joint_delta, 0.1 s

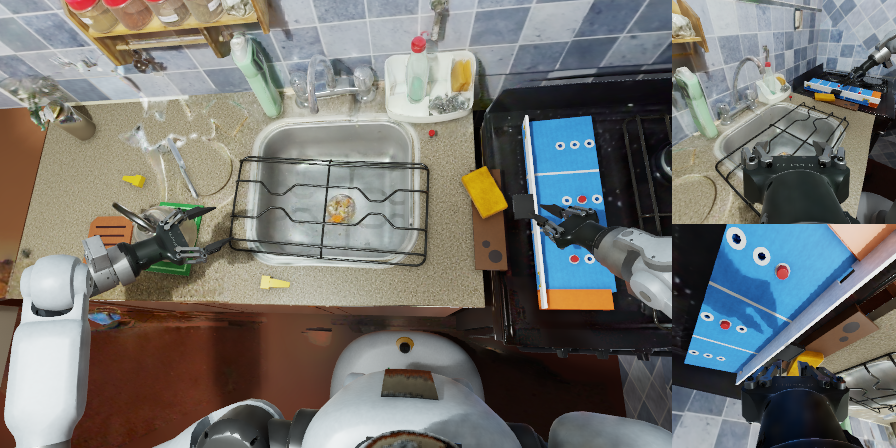R joints -54 -12 -5 128 -100 22 2, 417 -278 479, 57 38 -73, -59 81 -4, 26. L joints 149 -27 -111 -106 -59 13 66, 363 370 605, 51 -72 -47, -82 -57 0, 76. Camera 148 7 1363, 26 16 -95, 3 -99 -16

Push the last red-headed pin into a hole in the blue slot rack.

R504642581468449647507501 L500500500500500500500501
